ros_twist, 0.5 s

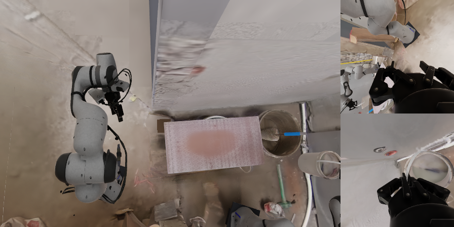R 509 -810 440, 72 -1 -69, -69 1 -72, 10. L 331 504 428, -68 -37 -63, 34 60 -72, 89. Camera 213 334 1624, 19 -7 -98, 31 -94 13

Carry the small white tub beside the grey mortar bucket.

right_twist: {linear: {x: 0.003, y: -0.006, z: -0.032}, angular: {x: 0.00, y: 0.03, z: 0.03}}
right_gripper: {position: 0.000}
left_twist: {linear: {x: 0.000, y: 0.000, z: 0.000}, angular: {x: 0.00, y: 0.00, z: 0.00}}
left_gripper: {position: 0.089}
